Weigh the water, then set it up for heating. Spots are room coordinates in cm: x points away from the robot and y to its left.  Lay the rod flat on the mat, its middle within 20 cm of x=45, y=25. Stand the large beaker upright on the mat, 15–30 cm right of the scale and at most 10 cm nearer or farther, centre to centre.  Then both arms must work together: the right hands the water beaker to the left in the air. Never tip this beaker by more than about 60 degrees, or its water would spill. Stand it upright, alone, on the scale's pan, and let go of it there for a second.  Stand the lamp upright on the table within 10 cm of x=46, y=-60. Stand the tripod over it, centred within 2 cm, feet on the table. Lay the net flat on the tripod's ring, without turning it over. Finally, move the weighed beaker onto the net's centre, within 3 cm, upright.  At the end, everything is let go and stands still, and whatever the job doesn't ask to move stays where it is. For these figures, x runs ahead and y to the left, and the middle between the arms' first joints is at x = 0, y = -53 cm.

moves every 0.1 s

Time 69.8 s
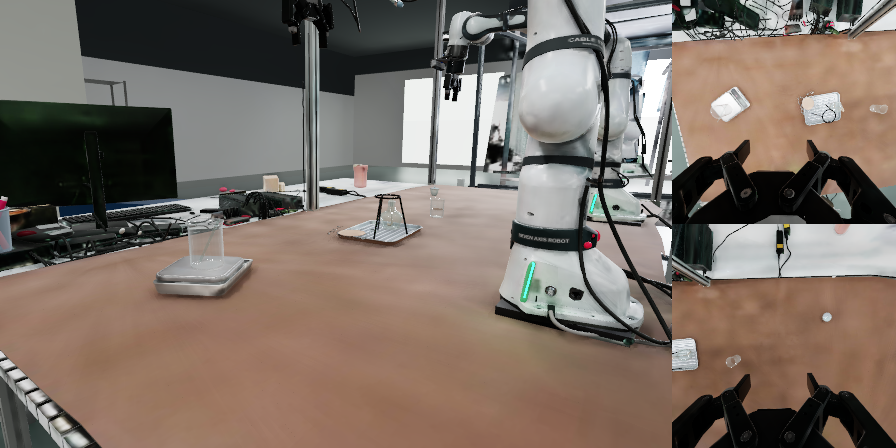C512 R630464717492600503559502581088e736410651 L489450515504600506565493576088e577411442

L495506494499500499460
L490513488498500499460
L480526474496501497460
L470537463495501496460
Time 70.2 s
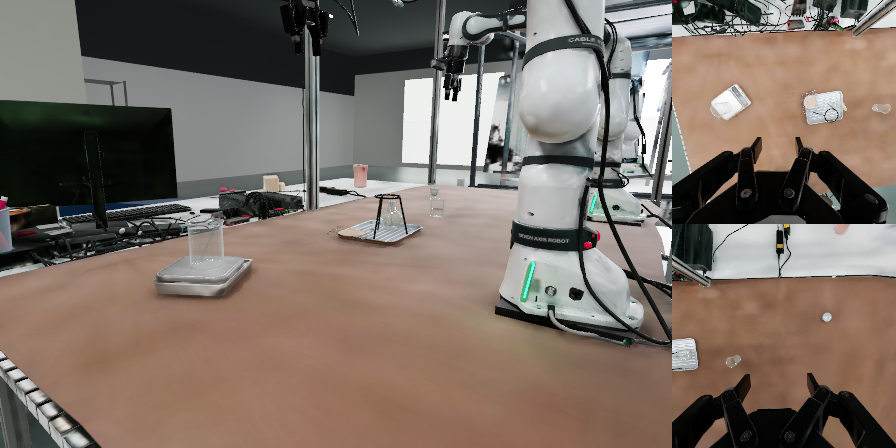C512 R630464717492600503559502581088e736410651 L486454512507600504564493577052e575411442

L461547453494502496474
L456553447493502496482
L454555446492503496495
L455555446492503495500
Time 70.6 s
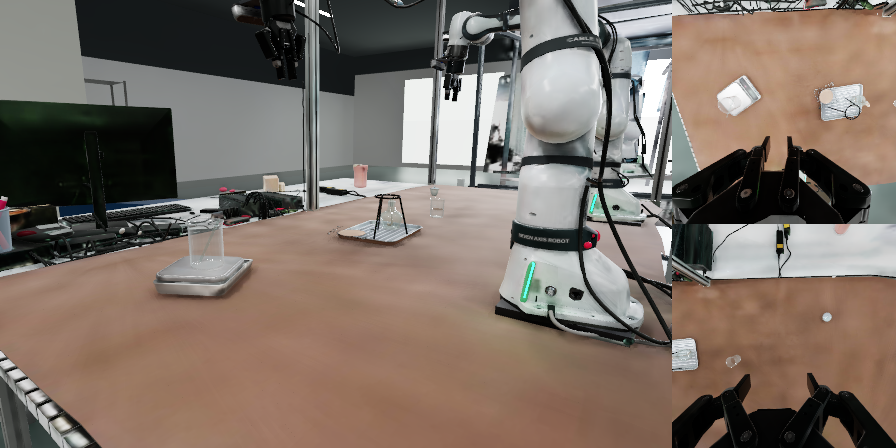C512 R630464717492600503559502581088e736410651 L474469496513599498563494577030e569413442

L455554447492504495500
L455553447492504496500
L454552447491504496500
L454550448491504496500
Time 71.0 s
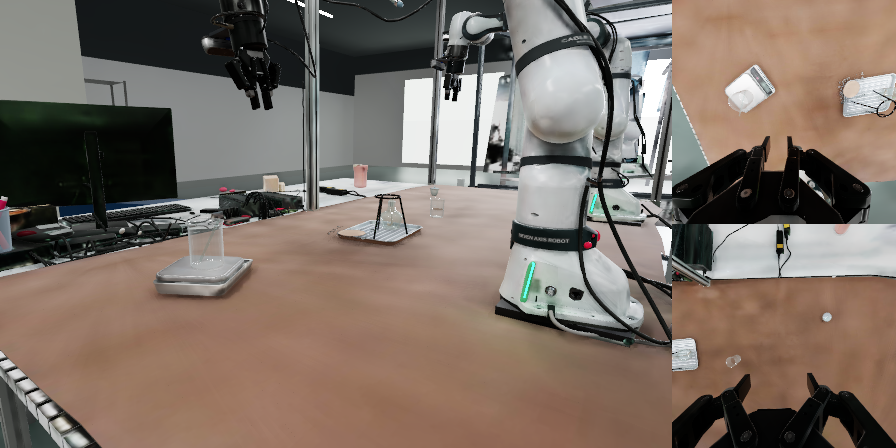C512 R630464717492600503559502581088e736410651 L463487480519598490564495577030e559418443

L453549448491503496500
L450548449492503496500
L450546451492503496500
L451544453492504496500
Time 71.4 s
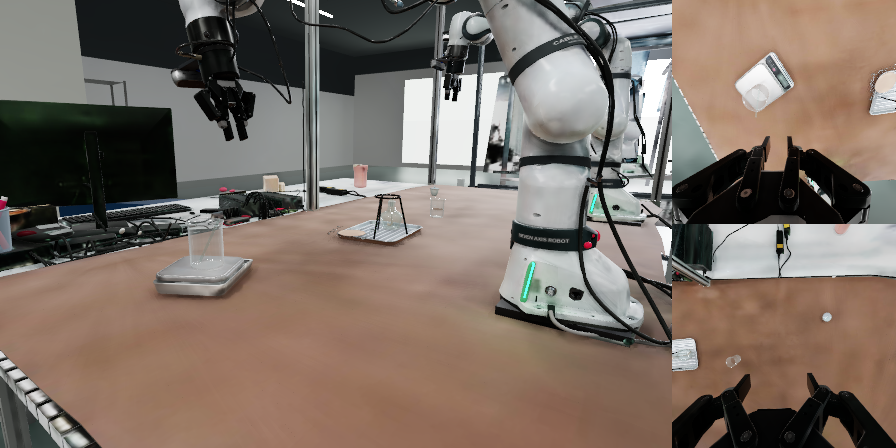C512 R630464717492600503559502581088e736410651 L451503464525595483564497577030e548426444

L457542458493504496500
L464540463493504496500
L475537470494503497500
L483534475496503498500
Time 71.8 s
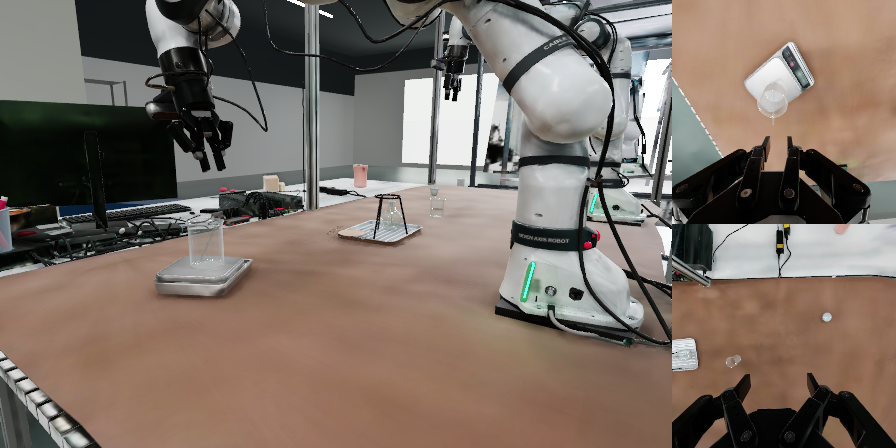C512 R630464717492600503559502581088e736410651 L443518454529593478565498576030e538436445

L490527481497503500500
L494522484498503501500
L498515487498503501500
L501510489498503501500
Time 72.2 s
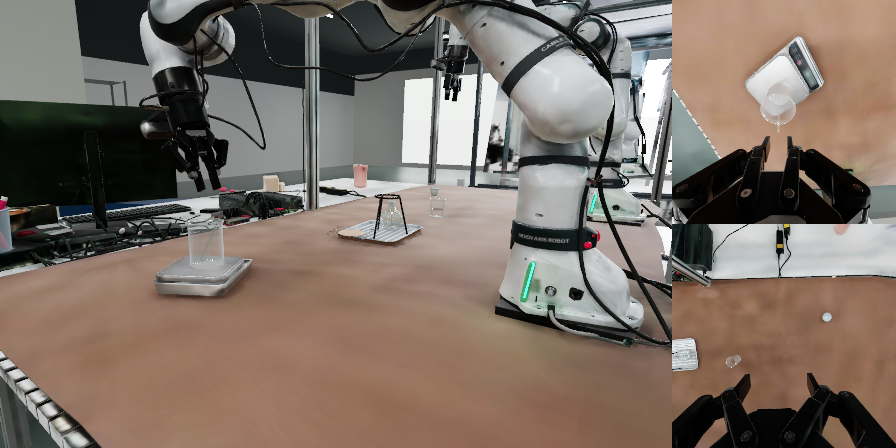C512 R630464717492600503559502581088e736410651 L442526451530593477565498576030e536438445

L501505491498503501500
L501500492499503501500
L501497493499503501500
L500495493499503501500
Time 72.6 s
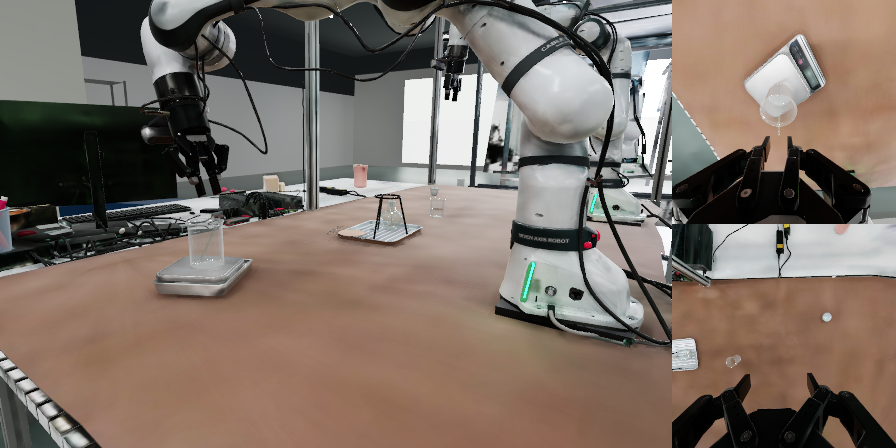C512 R630464717492600503559502581088e736410651 L442528451529593477565499576030e536438444

L500495493499503501500
L500495493499503501500
L501495494
L502495496
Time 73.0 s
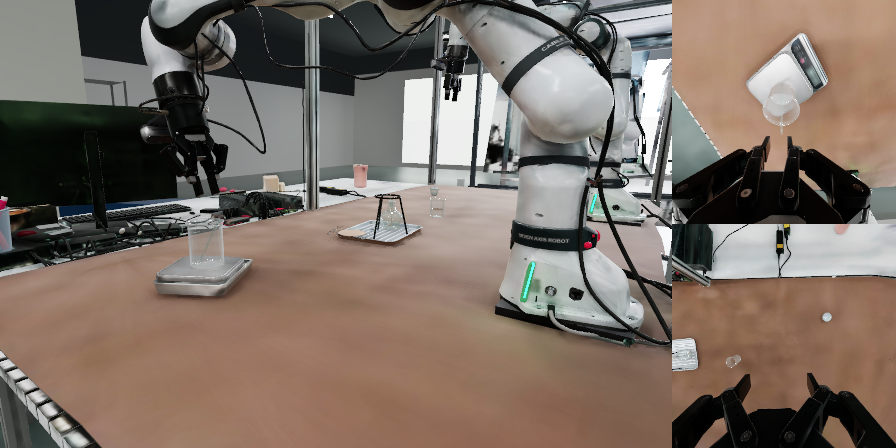C512 R630464717492600503559502581088e736410651 L441527449528593475566500575030e536438444

L503496498
L502498500
L501499500
L500501501
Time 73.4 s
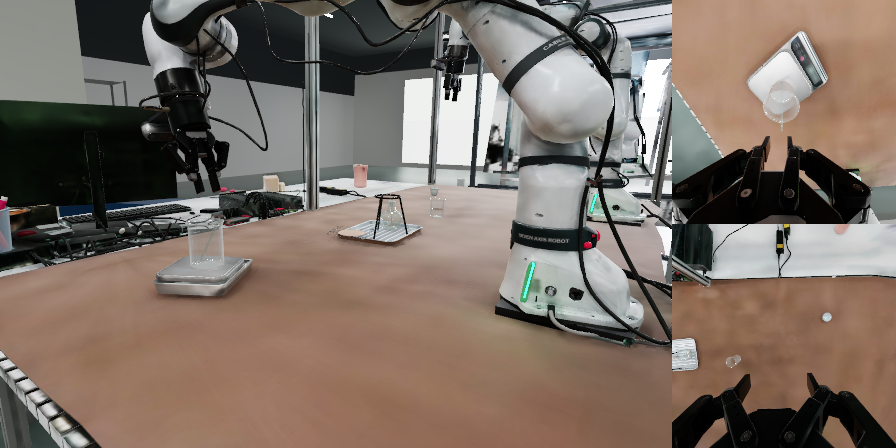C512 R630464717492600503559502581088e736410651 L442526449528593475567500574030e537436444

hold
L499501501
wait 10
L501509499
L504516497
L507526495
L511534493
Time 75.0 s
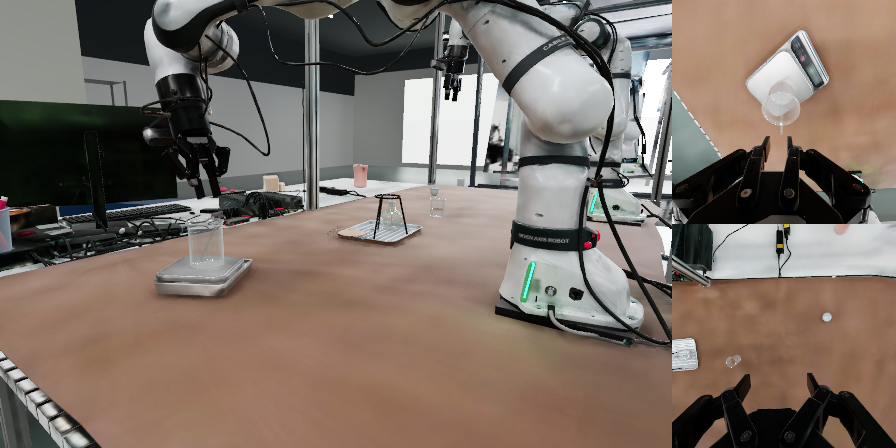C512 R630464717492600503559502581088e736410651 L442530448527593475567500574030e537436444

L512533492
L512530492
L510521493
L508515493
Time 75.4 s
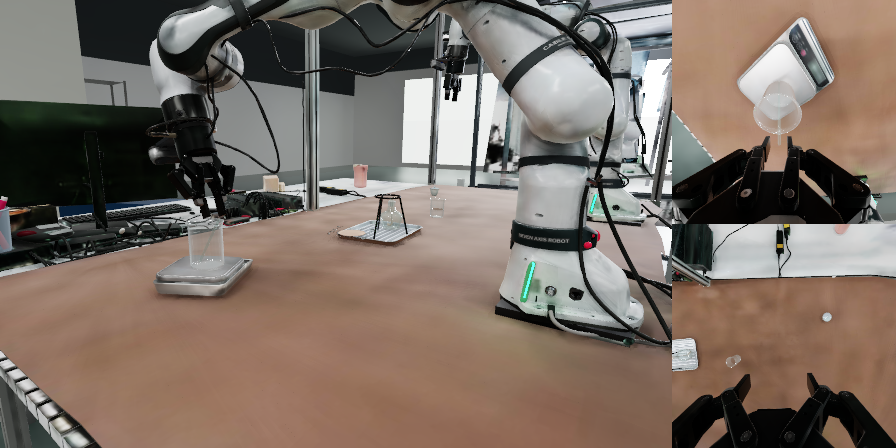C512 R630464717492600503559502581088e736410651 L445539447528593475568499573030e537436444

L506508495
L505504496
L504501496
L503500496
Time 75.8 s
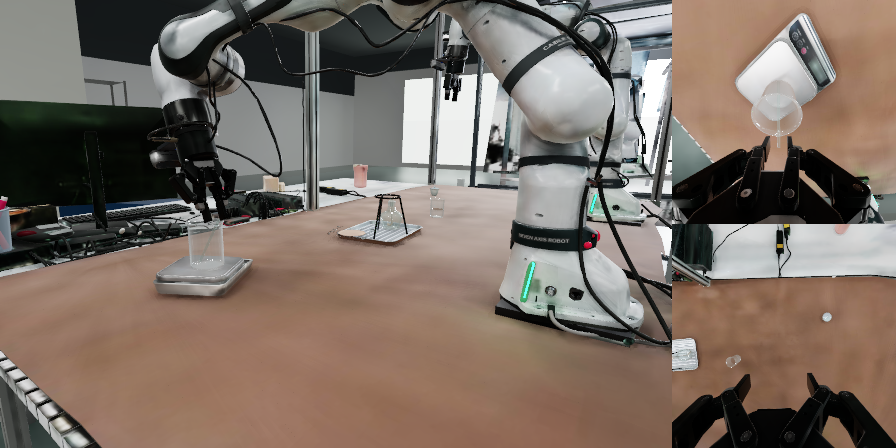C512 R630464717492600503559502581088e736410651 L445540447528593475568499573030e537436444

L503500496
L503500497
L504500497
L504499498
L503498499
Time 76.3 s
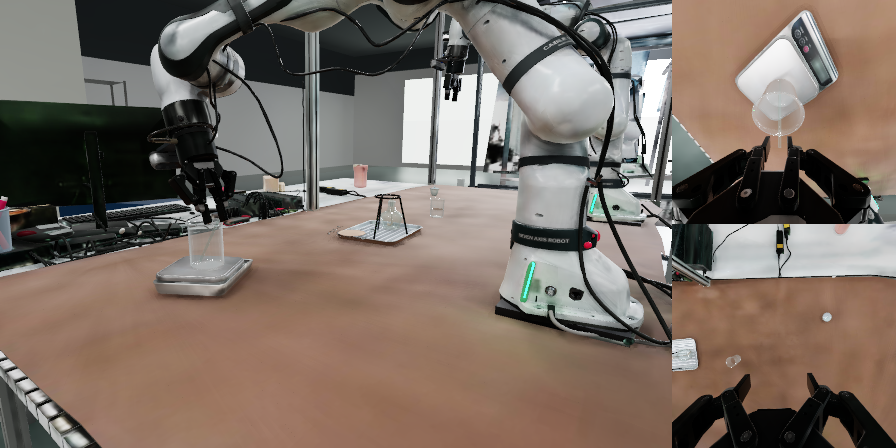C512 R630464717492600503559502581088e736410651 L446541446528593475567500574030e537436444

L502497500
L501498501
hold
hold
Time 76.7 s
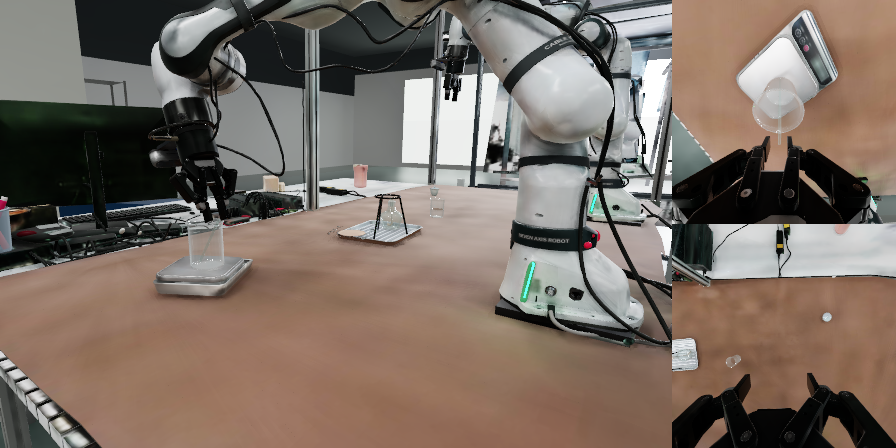C512 R630464717492600503559502581088e736410651 L446540445528593475567500574030e538435443

hold
hold
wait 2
L500501501500500500470
L499501501500500500470
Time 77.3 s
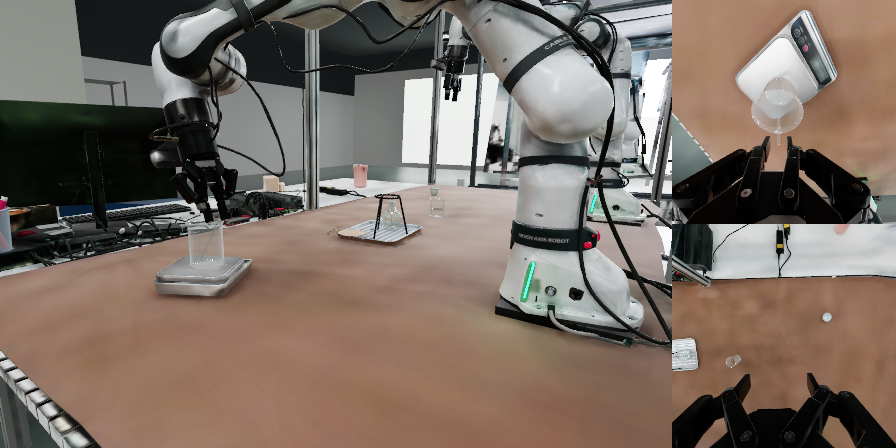C512 R630464717492600503559502581088e736410651 L446540446528593475567500574022e538435443

L499501500500500500470
L499500500500500500486
L499500500500500500495
L499500500500500500495
L499500500500500500495
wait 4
L501490498
L503480497
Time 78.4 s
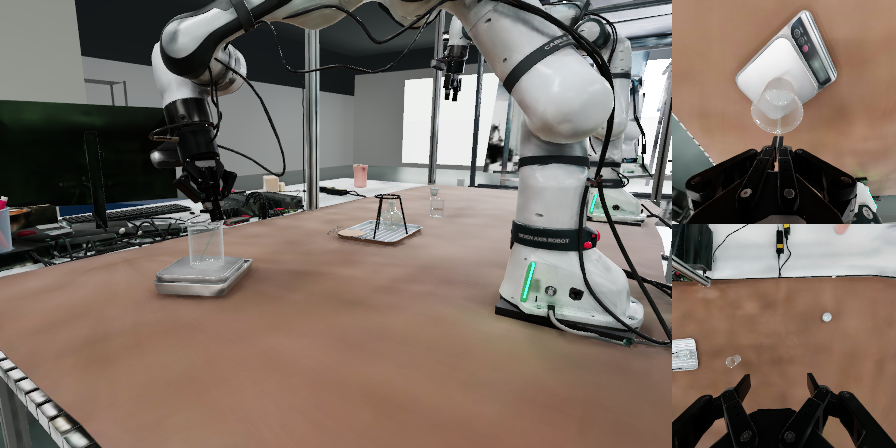C512 R630464717492600503559502581088e736410651 L446540446528593475567500574005e538435443

L507457493
L512436490
L521425486502501501495
L528423484505503504495
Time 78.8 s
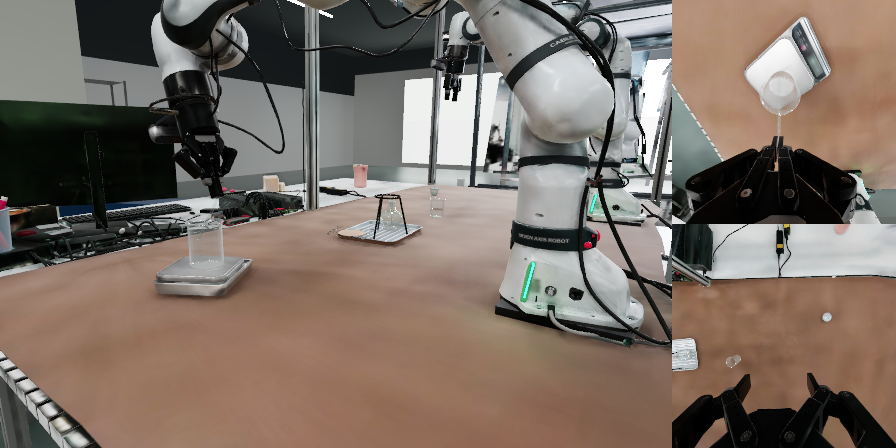C512 R630464717492600503559502581088e736410651 L447525444526594476566501575005e544429441

L537443484513507510495
L546465484519509515495
L552488487525511518495
L557503491529511520495
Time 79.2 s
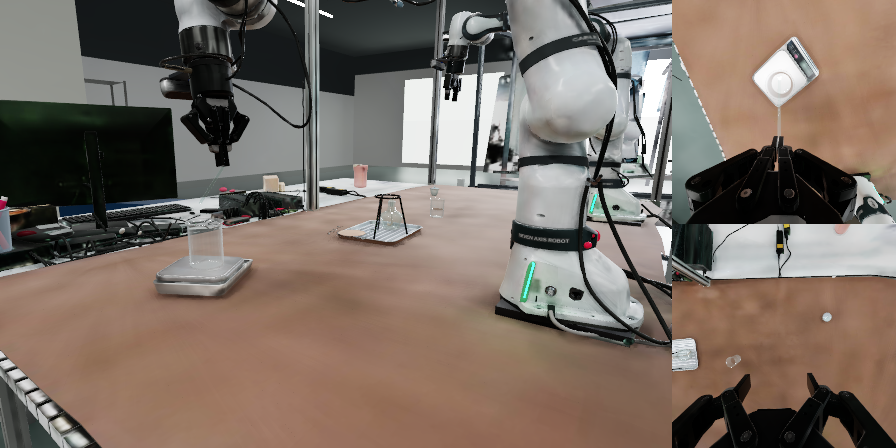C512 R630464717492600503559502581088e736410651 L453513440509599490571500570005e562415434

L560531493527510519495
L559553494524509518495
L555573496521508516495
L548583497520507514495
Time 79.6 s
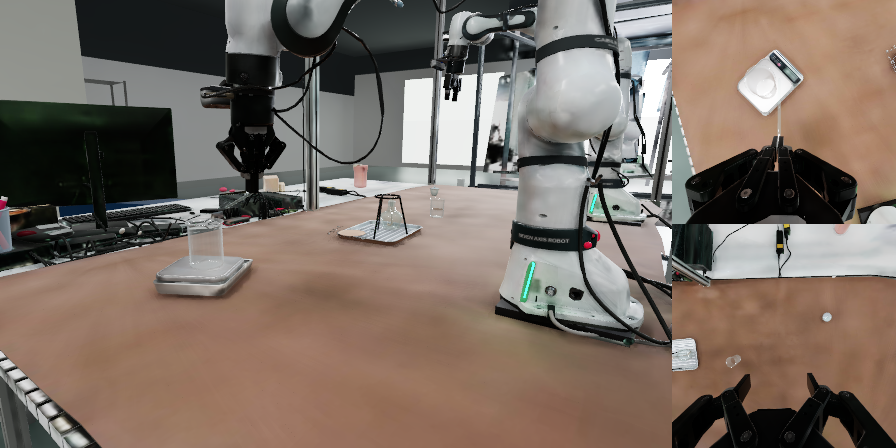C512 R630464717492600503559502581088e736410651 L467528438491598515578497563005e578409427

L540582496517506514495
L532575494515506513495
L520552494509504509495
L512549496508504508495
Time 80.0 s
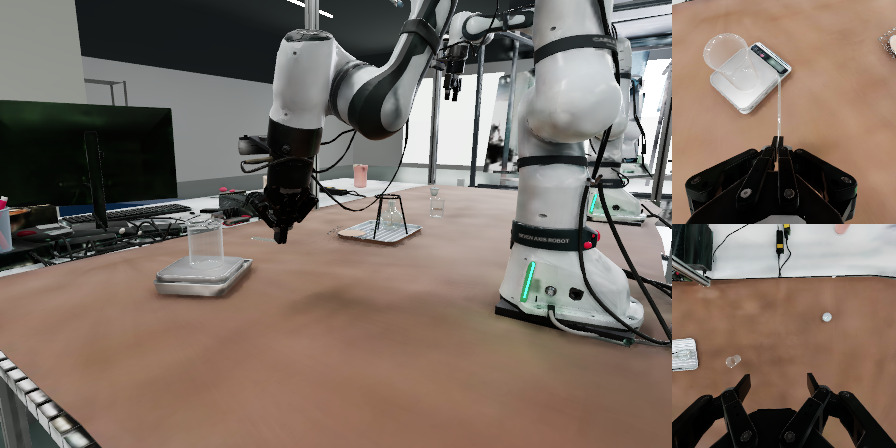C512 R630464717492600503559502581088e736410651 L478549436481593531581497559005e575409427

L506549498509504509495
L503552499508504509495
L503555496506503507496
L499549495504502505495
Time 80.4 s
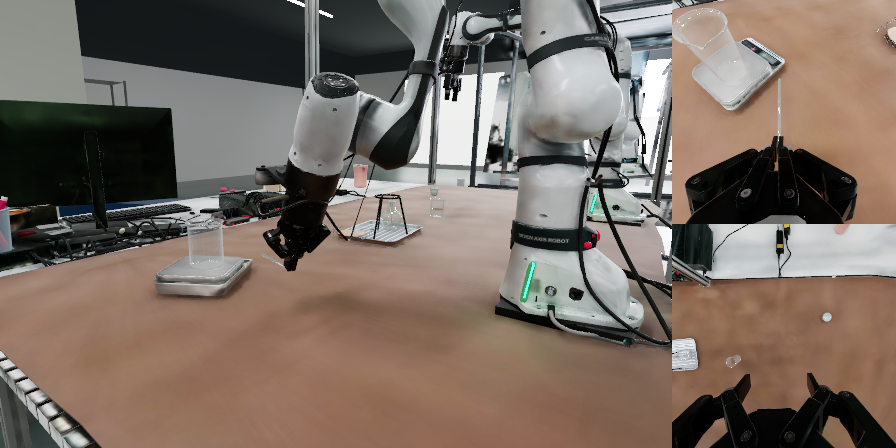C512 R630464717492600503559502581088e736410651 L482563437475588540583498556005e566413429

L493541497503502505495
L488530499504502504496
L487522500504501504495
L487513500503501504495
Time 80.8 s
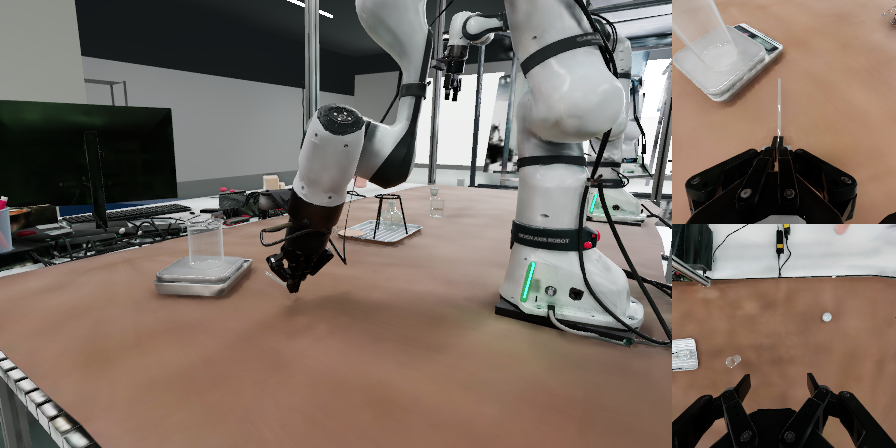C512 R630464717492600503559502581088e736410651 L483572436475587542584498555005e557417430

L488506500502500504496
L489502501502500503495
L490501502502500503495
L491501502502500503495
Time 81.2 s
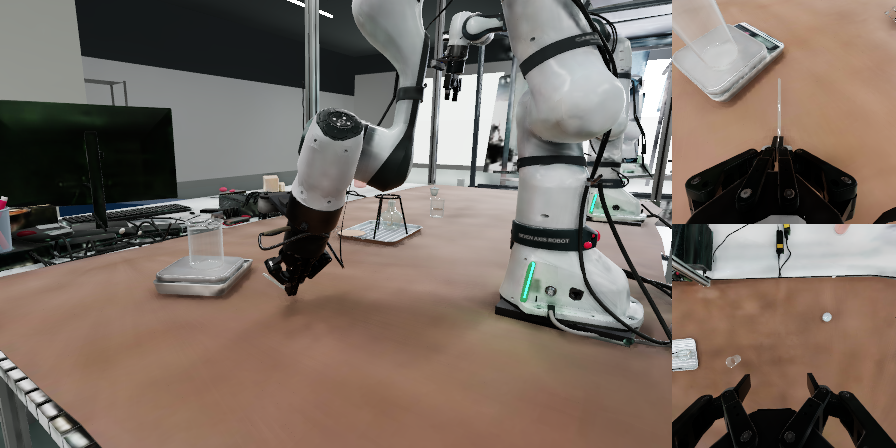C512 R630464717492600503559502581088e736410651 L482573436474587542584499554005e556418430

L492501501502500503496
L493502500
L495502499
L497502499
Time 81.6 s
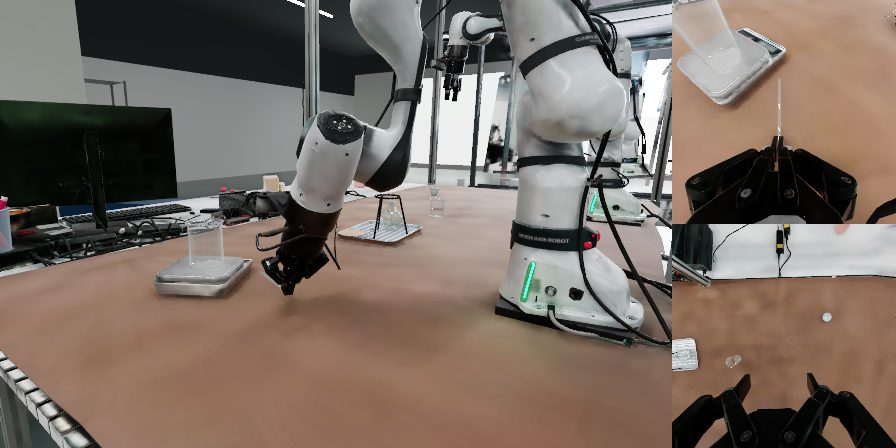C512 R630464717492600503559502581088e736410651 L480573436472586543584500554005e555419430

L499502500
hold
hold
hold
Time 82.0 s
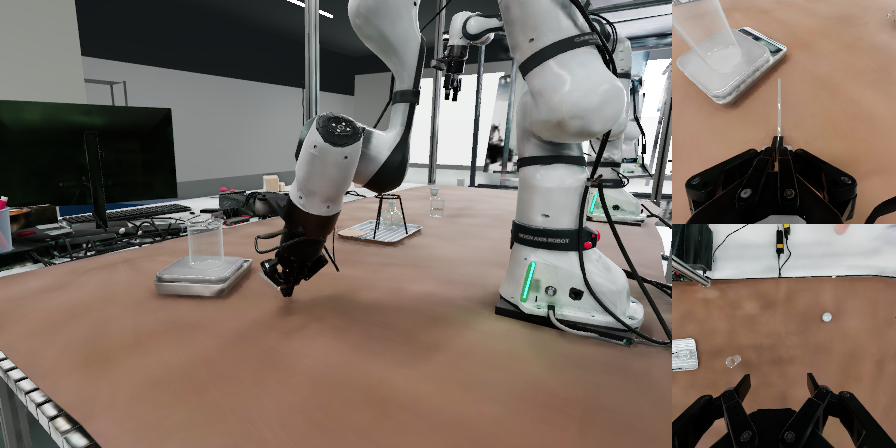C512 R630464717492600503559502581088e736410651 L480574436472586544584500554005e554419430

hold
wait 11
R498506496499496502500 L501499500500500500526
R496511493498493504500 L501498500500500500526
R492523485497485509500 L501498500500500500526
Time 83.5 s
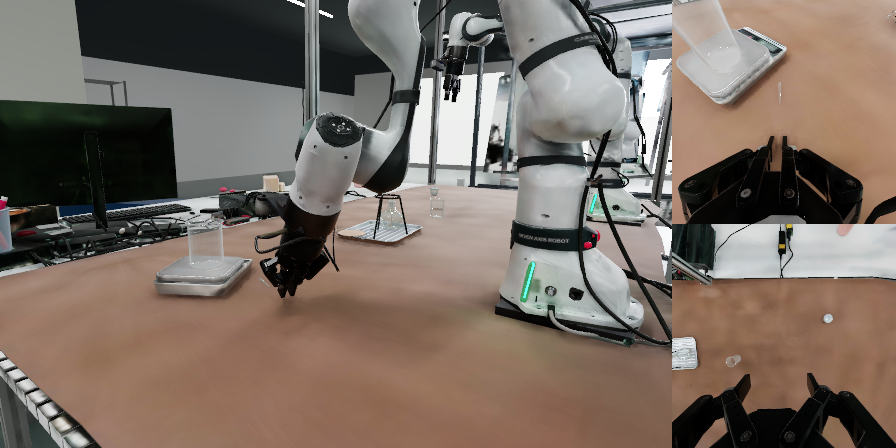C512 R629465716490599503556503583088e736410651 L480574436472586544584500554022e554419430

R490532477495480513500 L501498500500500500514
R492540469494475516500 L501494500
R496543465493472518500 L501489499499499499500
R498543463493471519500 L500480500
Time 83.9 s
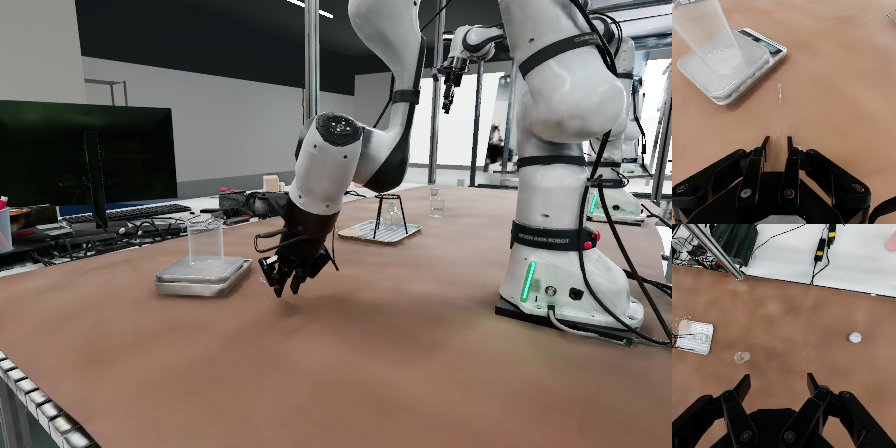C512 R623478709476597492532515593088e739409649 L479573436472585544584500554030e555419430

R498543464493471519500 L500471500498498498500
R498542465493471520500 L499461501497498496500
R495542465494471520500 L498454502496498496500
R494542465494471520500 L491450505493496494540
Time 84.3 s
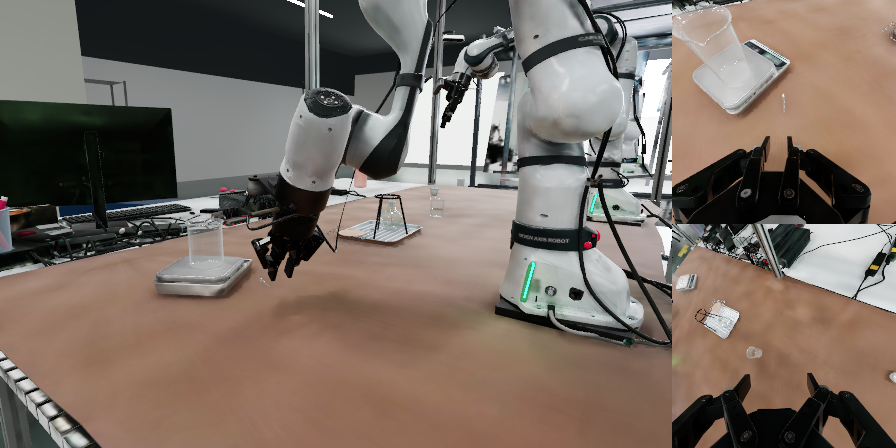C512 R620492699464590475499526596088e741409648 L477564437474587542583499555030e561415430

R492541466494471520500 L485450507491494493540
R489542467494471520500 L477455510489493491540
R486544470494471520500 L470460512488492491540
R484546471494471519500 L462467512487492491532
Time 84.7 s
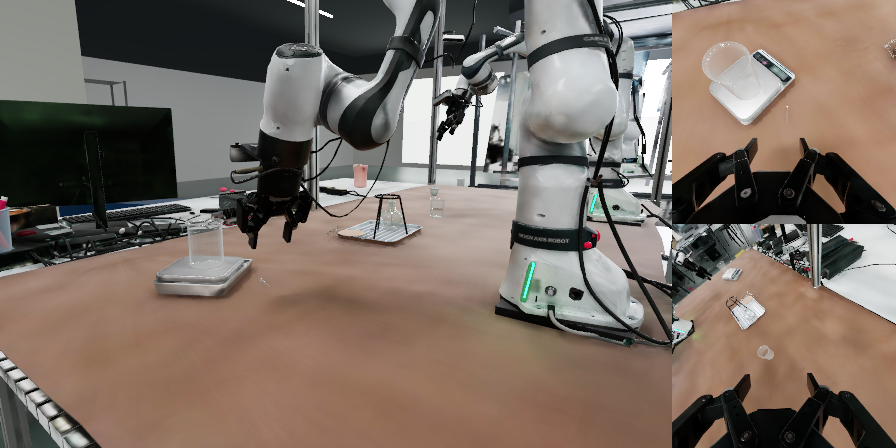C512 R618504689457580457464529589088e737410651 L471550441480593531580497560075e570411430

R484546471494471519500 L456471512487491491519
R484545470493471519500 L454476512488492491506
R482543470492471519500 L453479511489492491500
R480541471492470520500 L453485508488493491500
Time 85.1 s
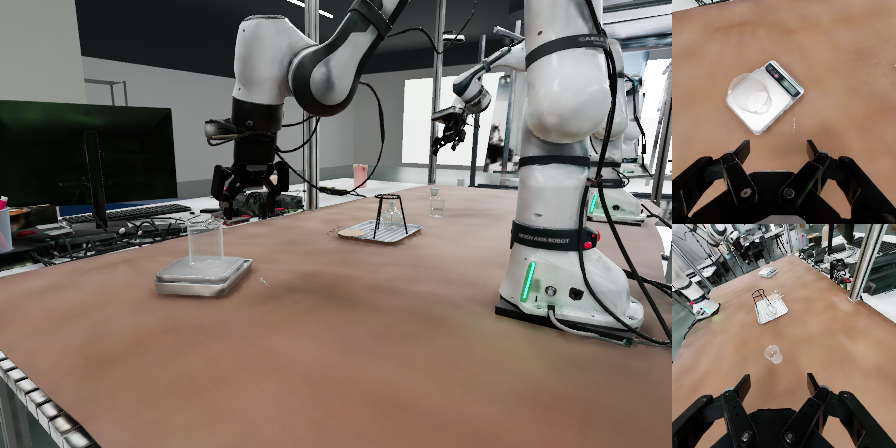C512 R615520679460569440435525572088e727415656 L460539447485597521575497566088e569412432

R478540472492470520500 L454489507488493491500
R477540473491470520500 L455492505488494491500
R476540474491471520500 L456493505488494491500
R477539477491472520500 L458494503488494492500
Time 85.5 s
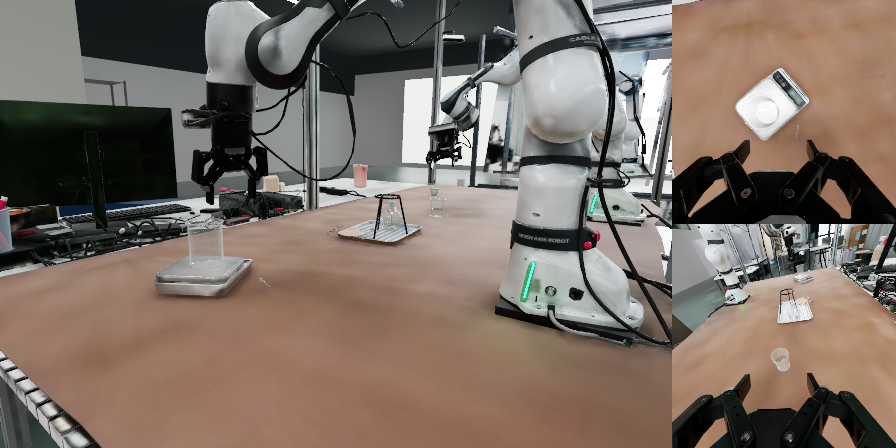C512 R612533669470559425413515546088e714424664 L451533452492599514572496569088e563415436

R477538478491473520500 L460495501488494493500
R480536481491478517500 L463498500488494493500
R482535483493481514500 L466500499488495494500
R486535486495488509500 L470507497489496495500
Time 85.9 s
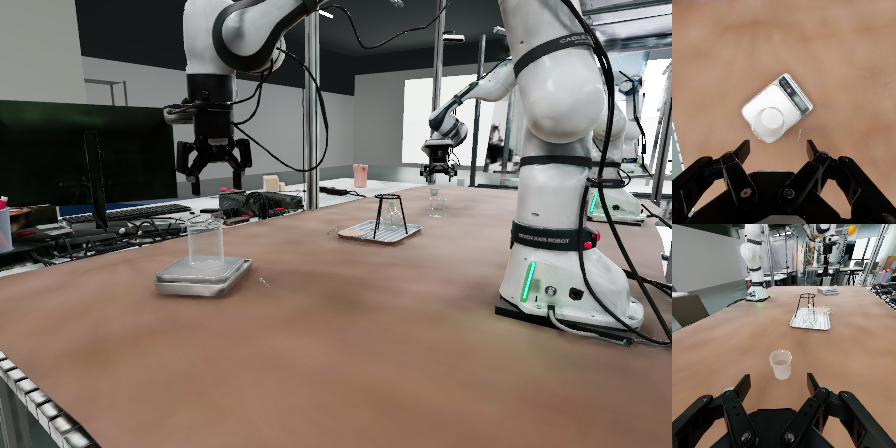C512 R607546662480550416403504526088e703436671 L444530455498600508569496572088e556419439

R488535487497492506500 L473513495491496496500
R492530490498496504500 L479518493492497497500
R494527492499497503500 L483520490493497498500
R494520495 L487518490494498499500
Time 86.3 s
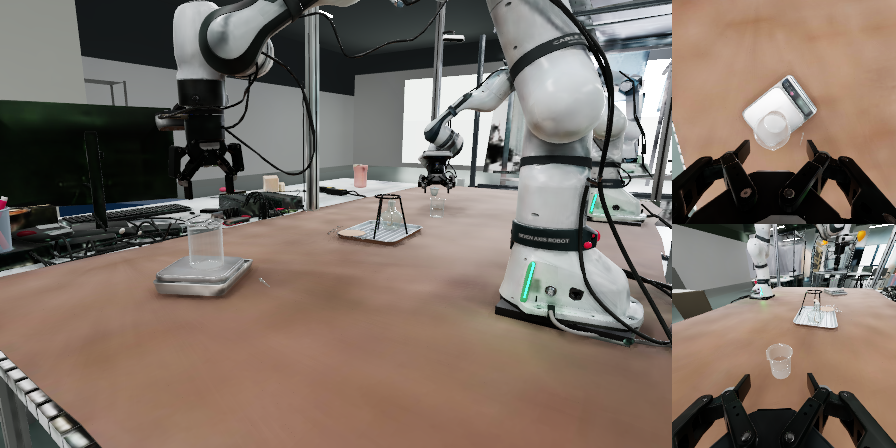C512 R606556658483547414402502521088e698444673 L440533456500600505568497573088e552422442

R494515497 L489514490494498499500
R494508499 L490510490495498500500
R494503500 L489507491495498500500
R494500501 L489507491495498500500
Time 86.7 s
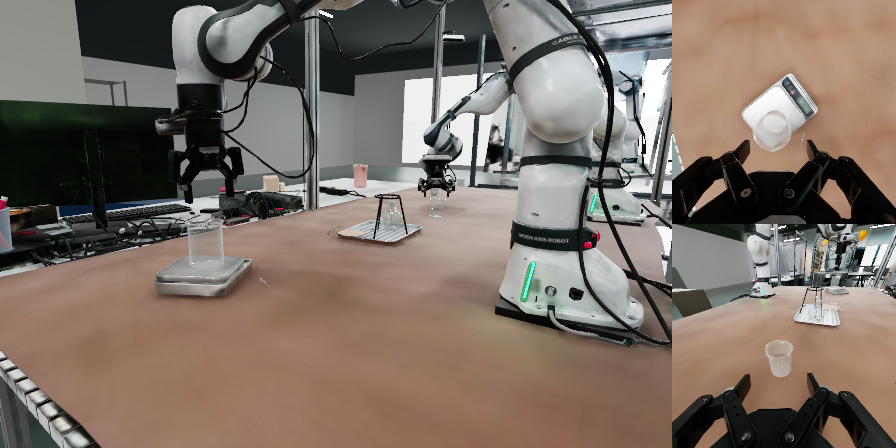C512 R606559657483547413402502520088e697446674 L440534456501600504568496573088e551423442

R495499501 L489507491495498500500
R496500500 L490507491495498500500
R498501500 L491507492496498500500
L493505494497499500500
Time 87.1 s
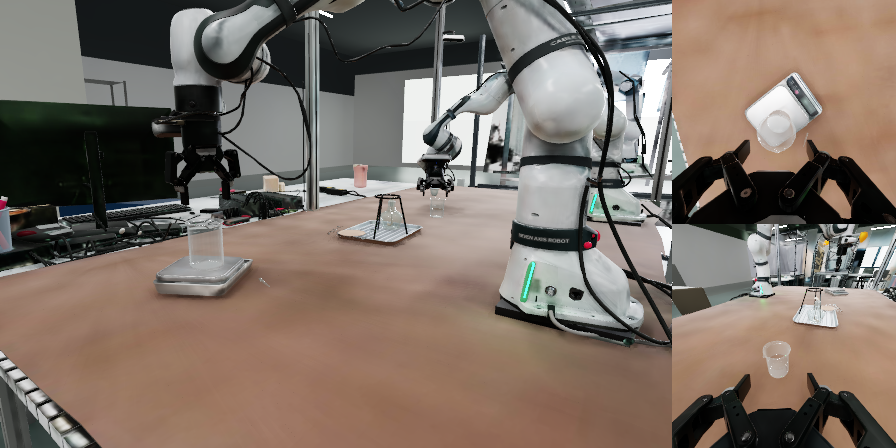C512 R605559657482547414402500520088e697446674 L438536454500600501567499574088e549424443

L496503496
L498500497
L500498498
L502497499
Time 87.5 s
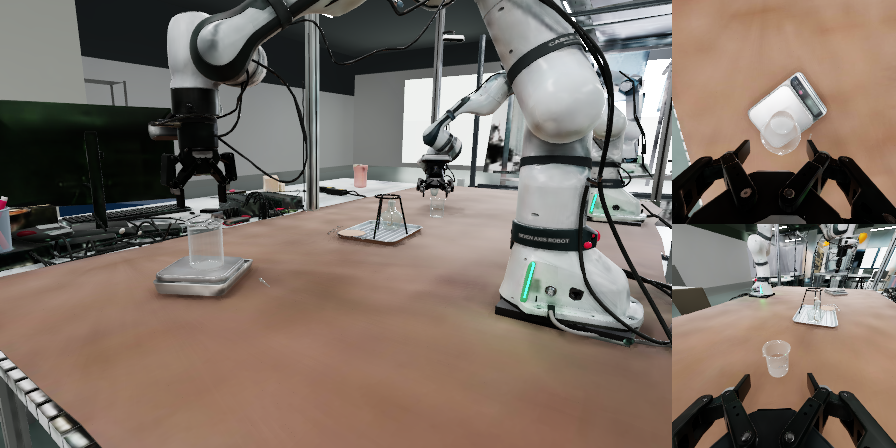C512 R605559658482547414402500520088e697447674 L437537453500600500567500574088e548426443

L503498500
L504498501
L504498502
L503498502
L503498502
L503498502
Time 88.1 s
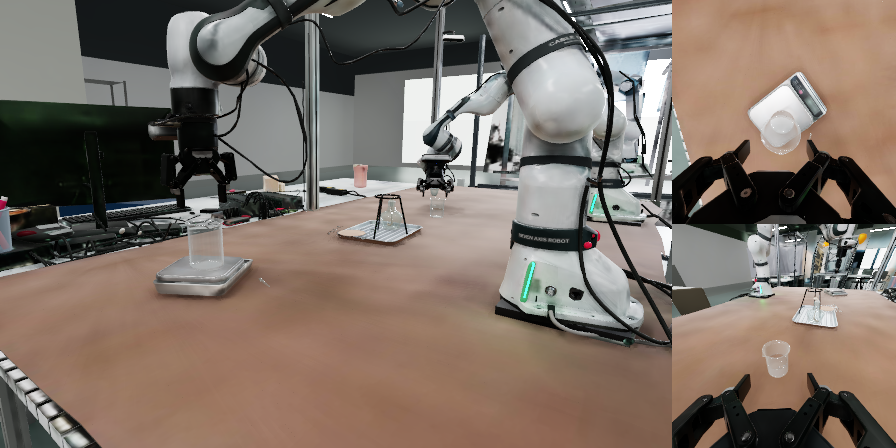C512 R604559658482547413402500520088e697447674 L437537453500600500567500574088e548425443

L503498501
L502498500
L502498500
L502499499
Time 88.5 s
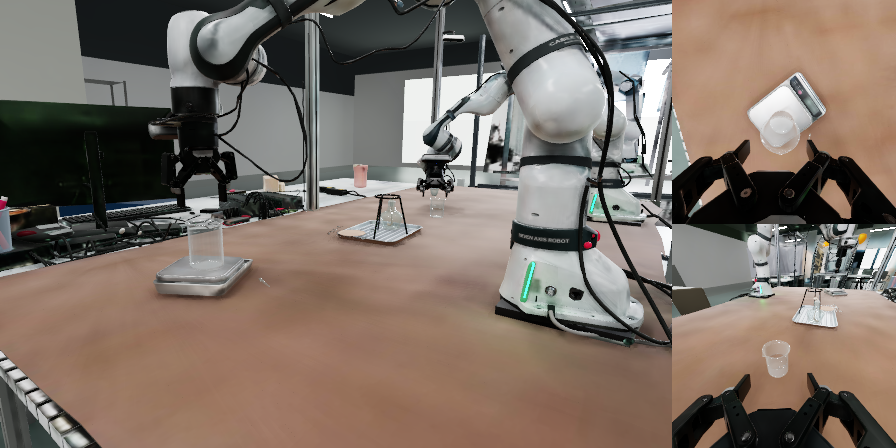C512 R604559658482547413402500520088e697447674 L437536454500600500567500574088e548425443

L502499499
L502500499
L502501500
L502501500
L502501500
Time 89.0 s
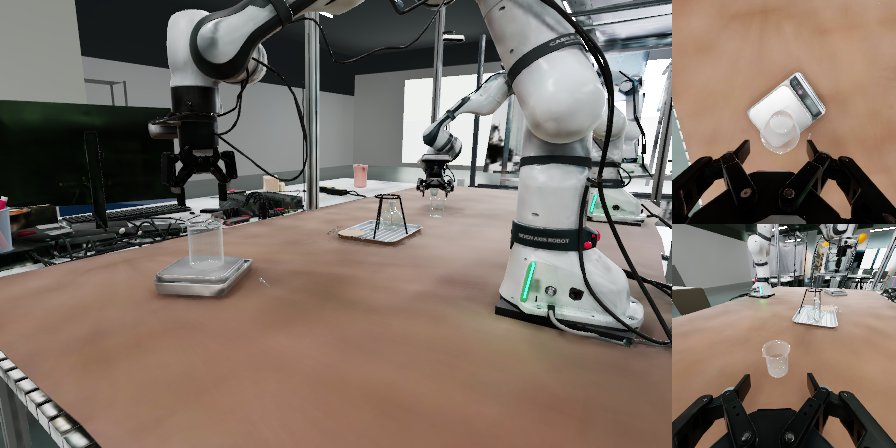C512 R604559658482547413402500520088e697447674 L437536454500600500567500574088e548425443

hold
hold
hold
hold
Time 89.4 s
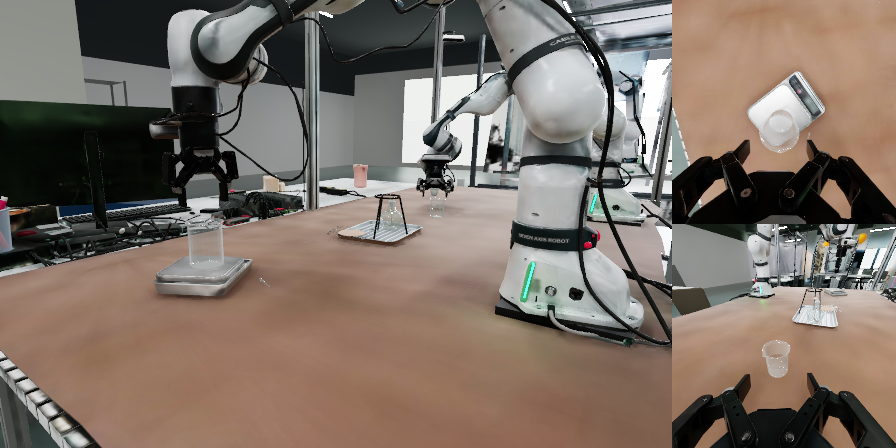C512 R605559658482547413402500520088e697447674 L438536453501600500567499574088e549425443

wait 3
R501506494 L499507500
R500512488 L499513500
R499522477 L498522501
R498532467 L497530501
R496534462 L495533501
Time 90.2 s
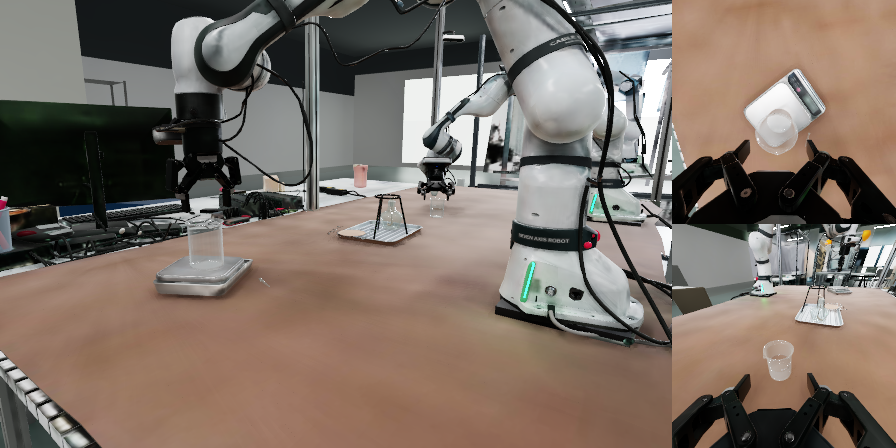C512 R605563652484547413402501518088e695448673 L439540454501600500567500574088e548425443

R494531461 L493535501
R492523466499503501500 L491532501
R490515471499504502500 L491529501
R490509480499504502500 L490523501
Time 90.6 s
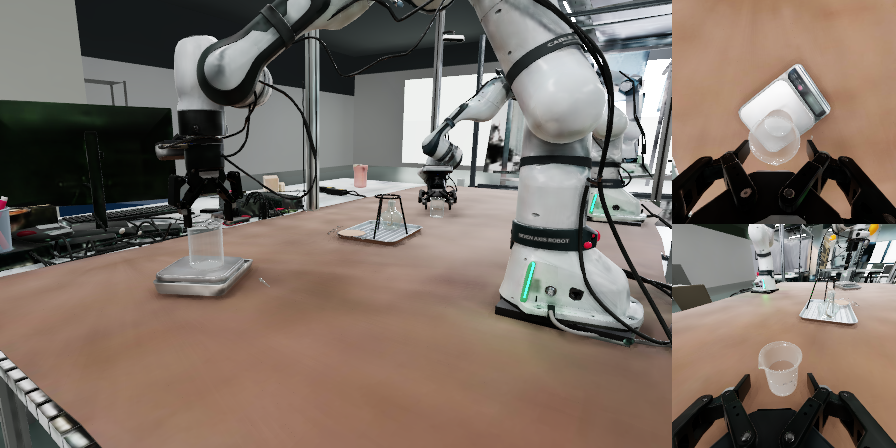C512 R604570642486548413401502517088e693450671 L440547453501600499567500574088e546427444

R491506485499504502500 L491519502
R493505491499504502500 L491513502
R494504495498505502500 L491510502
R495504497498505502500 L491509502
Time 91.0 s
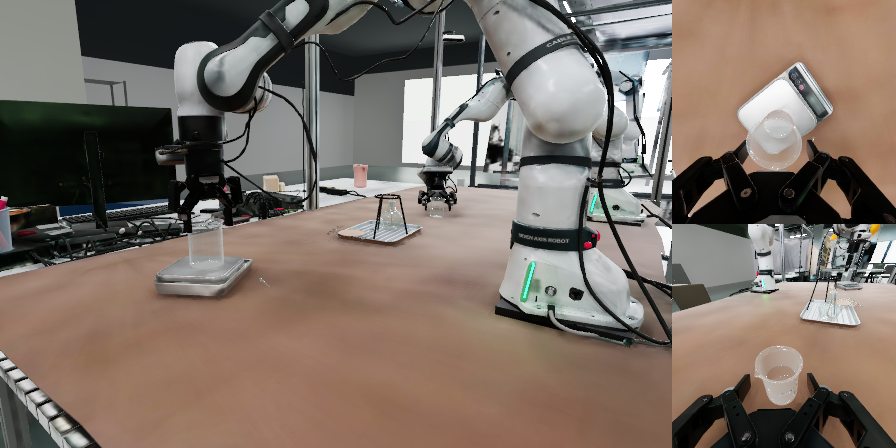C512 R604570639486548413401502517088e692450670 L440549453501600499567500574088e545428444

R495504498499505502500 L491508502
R495504498499504502500 L492508502
R495504498499504502500 L492508503
R497503498499503502500 L493506503
